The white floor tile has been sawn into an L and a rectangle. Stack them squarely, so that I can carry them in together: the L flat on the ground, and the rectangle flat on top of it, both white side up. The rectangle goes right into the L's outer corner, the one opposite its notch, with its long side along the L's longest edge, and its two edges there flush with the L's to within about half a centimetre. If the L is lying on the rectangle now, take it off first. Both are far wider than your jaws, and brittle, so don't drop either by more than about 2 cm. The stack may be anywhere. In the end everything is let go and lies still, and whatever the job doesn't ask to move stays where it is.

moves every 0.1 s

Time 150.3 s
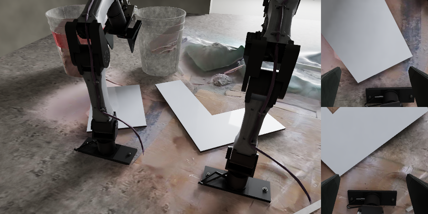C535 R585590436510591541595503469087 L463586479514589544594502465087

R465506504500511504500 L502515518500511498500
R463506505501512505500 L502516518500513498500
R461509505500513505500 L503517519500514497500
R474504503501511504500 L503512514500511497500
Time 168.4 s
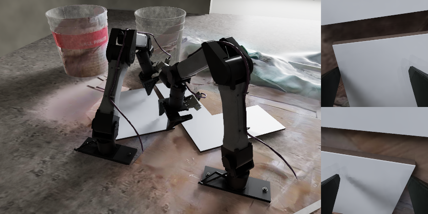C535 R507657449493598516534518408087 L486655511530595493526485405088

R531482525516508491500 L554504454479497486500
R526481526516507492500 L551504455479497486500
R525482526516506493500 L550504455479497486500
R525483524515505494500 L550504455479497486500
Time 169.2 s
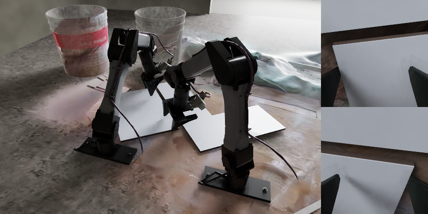C535 R511657448495598517535518408087 L489655510528596493529485406088

R516483524515506495500 L546504456480499485500
R516483524514506495500 L546504456480499485500
R516483524514506495500 L546504456480499484500
R516483524514506495500 L546504456480499484500
R516483524514506495500 L546504456480499485500
R508475529516507500500 L547502456480499484500
R500467534518509505500 L548501456480500484500
R493460539520510509500 L549499456480500484500
R485452544521511514500 L549498456481500483500
R490451543521511512500 L550489463485501483500
R493449542521510511500 L551483468488502482500
R495448541521510510500 L552478472490502481500
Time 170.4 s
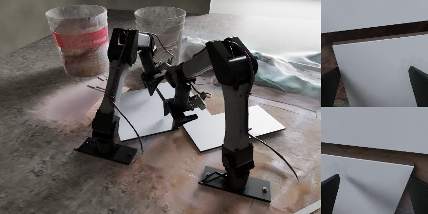C535 R511657449494598517534518408087 L489655510528596493529485405088

R494448541522509509500 L552477472490502481500
R494446540522508509500 L552474476491502481500
R494445539521507509500 L552471478493502481500
R494445539520507509500 L552470481494502481500
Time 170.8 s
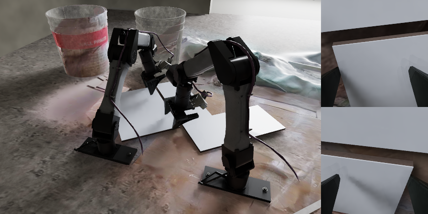C535 R512655449493598517533519408087 L489654511528596494529485405088

R493447538520506508500 L551471482494502481500
R491447538520506508500 L550471483495502482500
R493444539520505508500 L551469483495502481500
R495442539520504509500 L552466483495502480500
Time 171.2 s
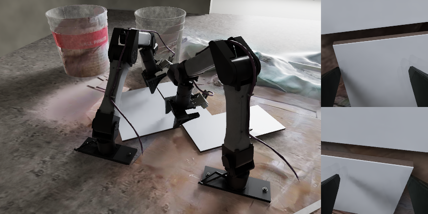C535 R513654449493598517533518407087 L490652511529596494529485405088

R494443539520505509500 L551468483495502480500
R491445538520505508500 L550471482495502481500
R489447537520505508500 L548474481495502482500
R488448537520505509500 L548475481494502482500
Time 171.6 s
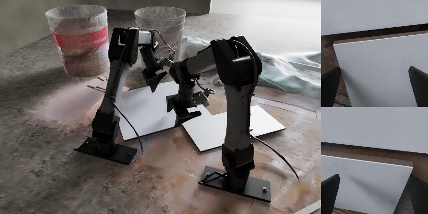C535 R514653450493598517533518407087 L491651511530595494529485406088

R488448537520505509500 L547475481494502482500
R488448537520505509500 L547475481494502482500
R488449537520505509500 L548475481494503482500
R488449537520505509500 L548475481495503482500
R488449536520505509500 L547476481495503482500
R488449537520505509500 L547476481494503482500
R488449536520505509500 L551483479493504481500
R488448535519504510500 L554489478492505480500
R493448537520504510500 L561494476490505478500
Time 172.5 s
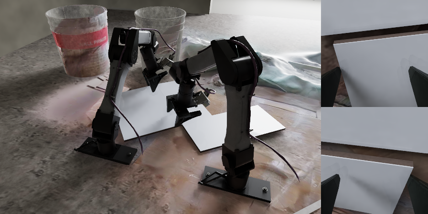C535 R515653450493598517533519408087 L492650510531595493529484406088

R496449539520505510500 L568498473488505477500
R502452536519504509500 L571499478490505476500
R510479501505500504500 L548504500497502483500
R517509485495497500500 L531507513500500487500
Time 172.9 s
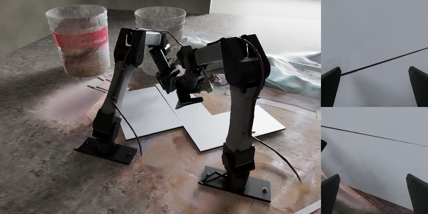C535 R518639466487591539523541412087 L511648500546587480520468407088

R519517481493495498500 L527510522504500488500
R519519478492493498500 L529510525506501489500
R518520476491492498500 L531507523506502489500
R517518479491492499500 L533506522506502489500
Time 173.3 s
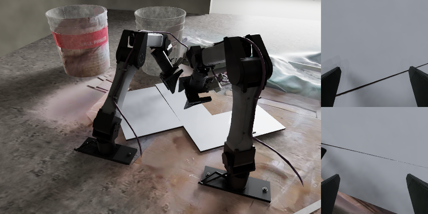C535 R526640468491592539524540412087 L516648502551584481519468407088

R516517480491492499500 L533507522506502489500
R513515483491491500500 L532505522507502489500
R511513486492491501500 L531504521507502488500
R510516487491492501500 L529504520506502489500
